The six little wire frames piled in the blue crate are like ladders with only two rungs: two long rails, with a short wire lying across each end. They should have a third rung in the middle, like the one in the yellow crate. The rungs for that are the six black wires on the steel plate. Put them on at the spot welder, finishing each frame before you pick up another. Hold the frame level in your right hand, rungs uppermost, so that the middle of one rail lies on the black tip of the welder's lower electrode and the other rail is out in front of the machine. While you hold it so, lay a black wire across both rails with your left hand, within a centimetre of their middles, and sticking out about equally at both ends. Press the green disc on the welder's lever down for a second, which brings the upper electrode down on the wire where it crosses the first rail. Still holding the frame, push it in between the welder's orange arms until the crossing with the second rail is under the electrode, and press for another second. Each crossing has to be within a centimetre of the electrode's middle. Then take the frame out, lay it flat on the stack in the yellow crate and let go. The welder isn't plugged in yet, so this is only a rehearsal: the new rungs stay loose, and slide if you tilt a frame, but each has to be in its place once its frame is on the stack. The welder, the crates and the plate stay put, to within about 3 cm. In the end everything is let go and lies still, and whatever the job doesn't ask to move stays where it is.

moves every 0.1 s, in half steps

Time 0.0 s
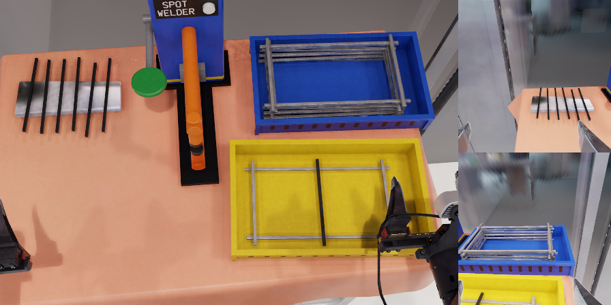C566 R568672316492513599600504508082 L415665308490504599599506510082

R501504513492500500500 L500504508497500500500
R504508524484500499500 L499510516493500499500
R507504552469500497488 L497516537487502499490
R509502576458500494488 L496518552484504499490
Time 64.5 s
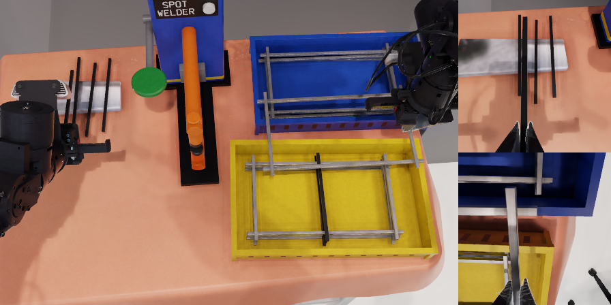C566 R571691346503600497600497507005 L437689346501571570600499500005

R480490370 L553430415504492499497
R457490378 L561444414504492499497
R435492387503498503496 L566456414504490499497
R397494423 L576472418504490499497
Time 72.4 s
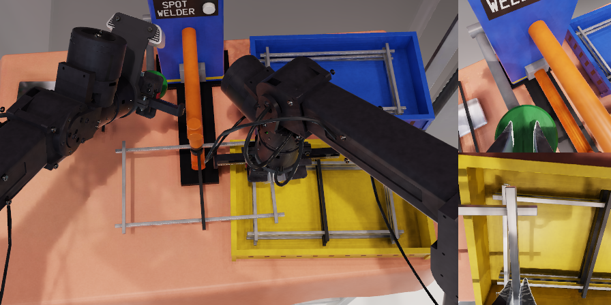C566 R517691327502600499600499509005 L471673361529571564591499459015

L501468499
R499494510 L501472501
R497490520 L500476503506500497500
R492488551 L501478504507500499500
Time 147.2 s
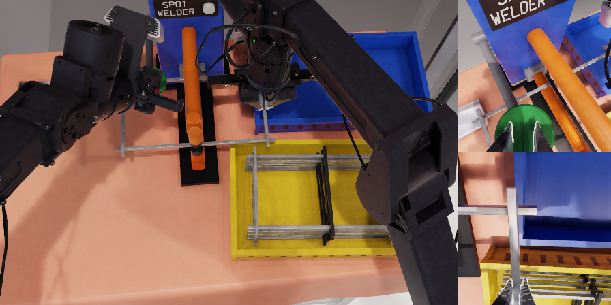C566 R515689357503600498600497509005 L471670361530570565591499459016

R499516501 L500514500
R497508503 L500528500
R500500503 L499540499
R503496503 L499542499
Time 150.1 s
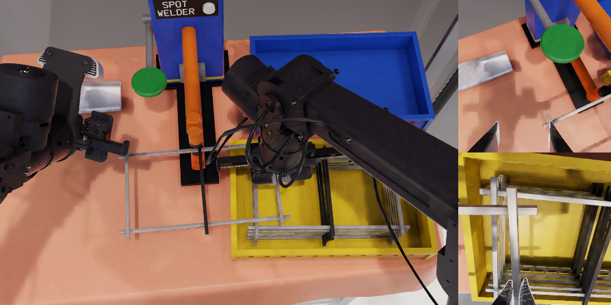C566 R518688326504600499599496510005 L453666341522575562595499468037

R534504432 L480444494517494494500
R566506467 L494454509517498494500
R589506493 L500456517518498493500
R605506508 L506458523518500493500
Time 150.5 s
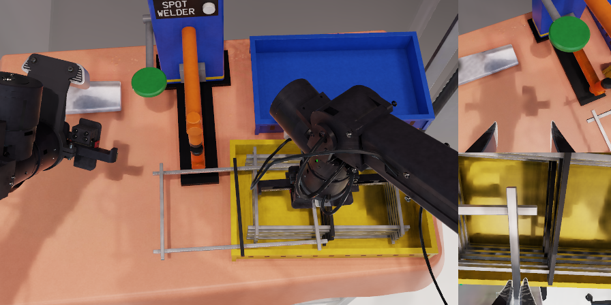C566 R534689317503600499600497507005 L450664337520576562595499470040

R605508508 L507456524518500493500
R602510514 L507456524518500493500
R599510520499496501496 L507456524518500493500
R588512528500500503496 L507462521517500494500
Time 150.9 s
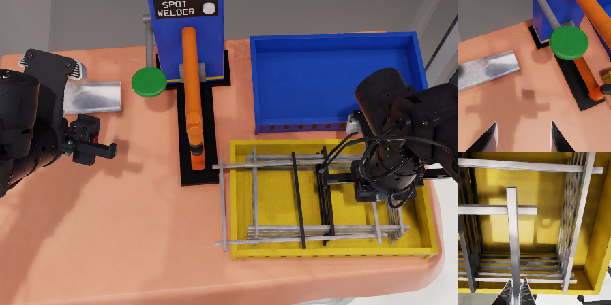C566 R556690320504600500600496505005 L450661339521573565595499470040

R579516537500504503496 L506474514513500496500
R554514534499504504496 L503486508507500499500
R531512525499502504496 L501494504
R509506514
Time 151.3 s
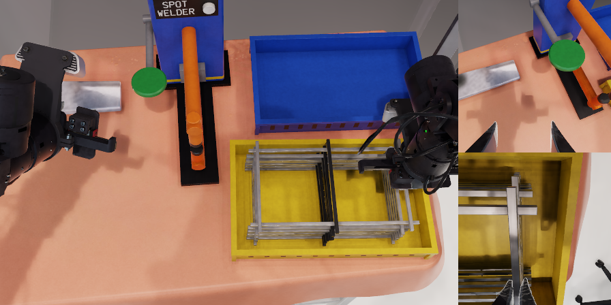C566 R567692325505600500600495502005 L450659340522570568596499470040

R496504507
R490504504
R489504503
R490504501
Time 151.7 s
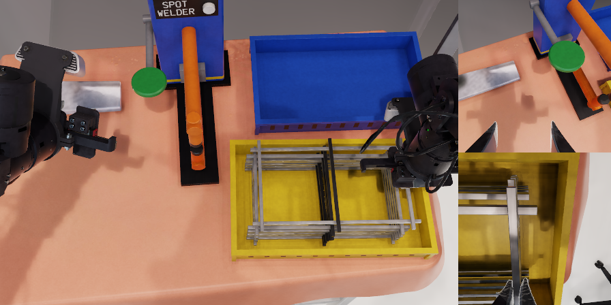C566 R568692325505600500600495502005 L450659340522570568596499470040

R490504501
R493502501
R496500501
hold
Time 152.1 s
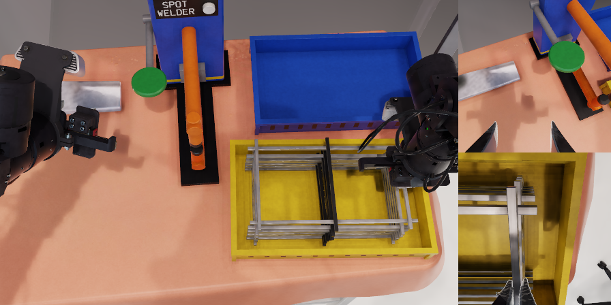C566 R567692326502600499600498502005 L450658340522570568596499470040

hold
hold
R500510500
R500518500
R500526500
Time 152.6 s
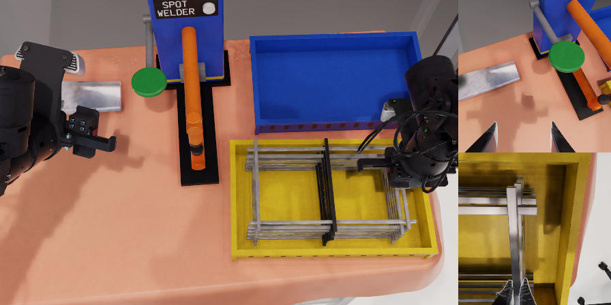C566 R567694326502600500600498502005 L450658340522570568596499470040

R500530500
R500524500
R500516500
R501508499
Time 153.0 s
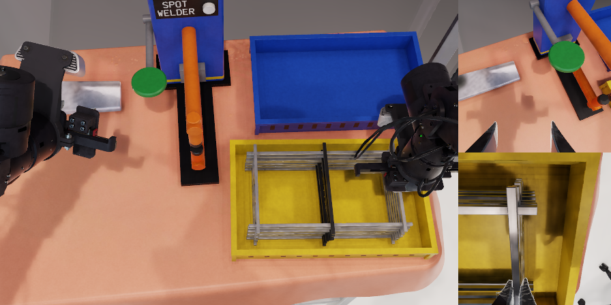C566 R566698326502600500600498503005 L450658340522570568596499470040

R501504499
R500500497499500501518
R500500497499500501518
R503500497499500499513
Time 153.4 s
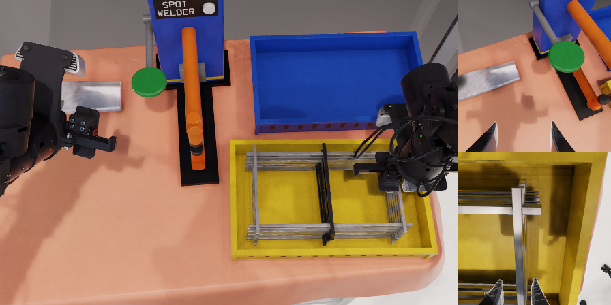C566 R566698326501600500600499503021 L450658340522570568596499470040

R506500497
R506500497
hold
hold
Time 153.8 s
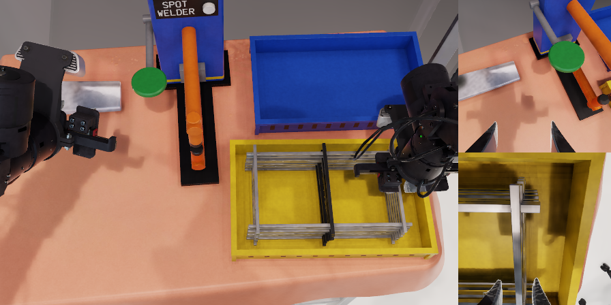C566 R566698326501600499600499503022 L450658340522570568596499470040

hold
hold
hold
R500486500
R500474500
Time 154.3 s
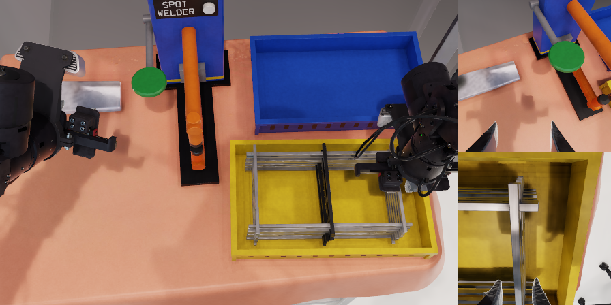C566 R566697326502600499600498503022 L450658340522570568596499470040

R496438499501500501506
R492408497501500501506
R484394496501502501512
R482398490497502500510
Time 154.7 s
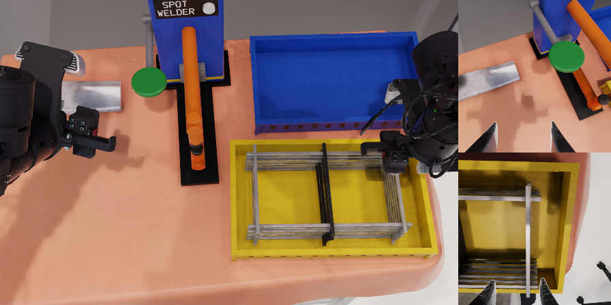C566 R565682327502600501600498503032 L450658340522570568596499470040

R484426487497504500508
R491452489
R497480492
R497492497
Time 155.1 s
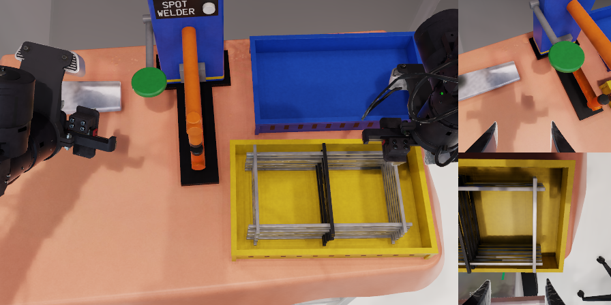C566 R563671326502600500600498502039 L450658340522570568596499470040

R497498497
hold
hold
hold
hold
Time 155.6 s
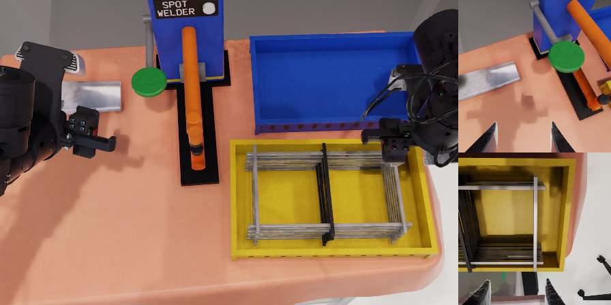C566 R563671326502600500600498502039 L450658340522570568596499470040

hold
hold
hold
hold
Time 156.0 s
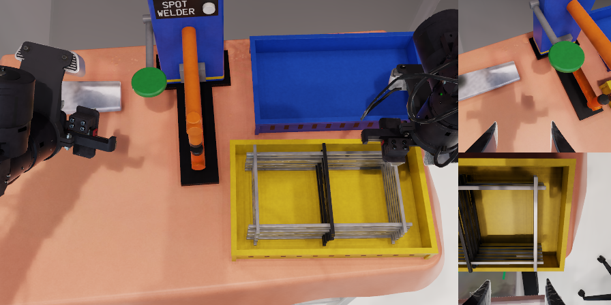C566 R563671326502600500600498501039 L450658340522570568596499470040

hold
hold
hold
hold
